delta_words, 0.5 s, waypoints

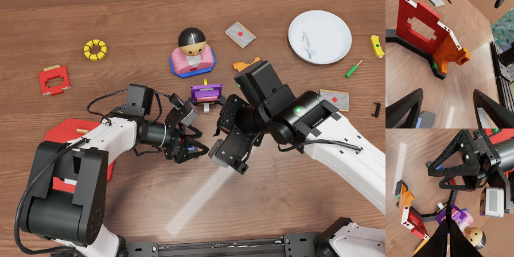R 53 672 243, -49 84 23, -77 -54 33, 5. L 6 770 232, 90 44 -4, 23 -54 -81, 60. Camera 850, -2 94 33, 100 2 0

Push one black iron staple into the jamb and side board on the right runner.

R right 43 down 19 away 21 tipaway 1 cw 5 tipright 23 close 5 L right 5 down 2 tipnear 2 open 1
